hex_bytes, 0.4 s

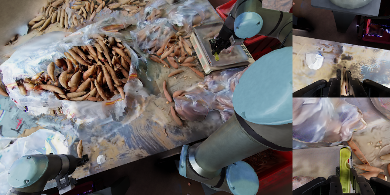R 373 592 524, 0 100 0, -99 0 -12, 21. L -313 697 -33, 0 100 1, -91 1 -42, 11. Camera 1536, -1 92 39, 100 1 0

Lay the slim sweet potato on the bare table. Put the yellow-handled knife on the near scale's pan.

7E97D396A80080080FF5580B7FB92C7F9809803F7A
